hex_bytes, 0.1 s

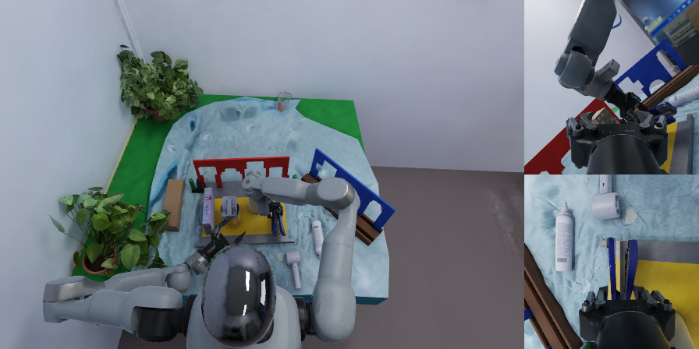R 77 1301 621, 32 95 1, -94 32 -11, 46. L -84 1156 517, 70 0 71, 55 64 -54, 82. Camera 1397, 1 84 55, 100 -1 0

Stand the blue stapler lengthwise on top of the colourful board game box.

8767D77727BE8398319AB84A82E80D7B9865866303
